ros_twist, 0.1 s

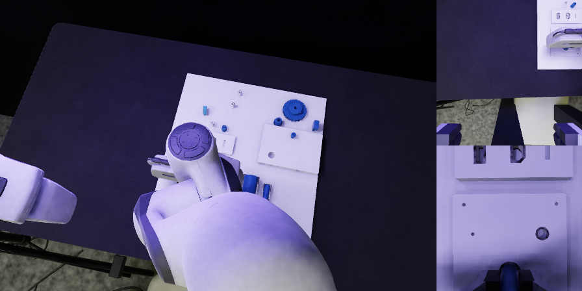R 471 35 39, 0 1 -100, 2 -100 -1, 15. L 326 253 314, -1 -1 -100, 1 -100 1, 78. Camera 305 -50 807, 33 7 -94, 22 -98 0

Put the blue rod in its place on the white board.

right_twist: {linear: {x: 0.000, y: 0.000, z: 0.000}, angular: {x: 0.00, y: 0.00, z: 0.00}}
right_gripper: {position: 0.032}
left_twist: {linear: {x: 0.000, y: 0.000, z: 0.000}, angular: {x: 0.00, y: 0.00, z: 0.00}}
left_gripper: {position: 0.078}
